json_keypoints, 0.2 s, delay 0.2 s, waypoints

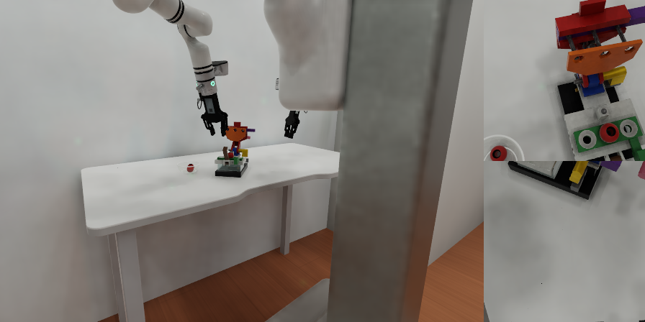R 290 -203 129, 7 20 -98, 92 -38 -1, 33. L 307 132 164, 18 -33 -93, -87 -49 1, 35. Camera -428 576 273, 78 -58 -24, -60 -80 0
{"right": {"points": [281.9, -227.9, 246.4, 265.6, -193.2, 129.6, 314.9, -213.5, 128.9]}, "left": {"points": [285.9, 171.3, 275.7, 283.4, 118.6, 164.4, 331.3, 145.7, 164.2]}}

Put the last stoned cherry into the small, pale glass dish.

{"right": {"points": [281.8, -227.8, 246.7, 265.2, -193.1, 129.8, 315.0, -213.6, 129.1]}, "left": {"points": [278.9, 169.8, 276.2, 276.5, 116.4, 165.2, 325.1, 143.3, 165.1]}}
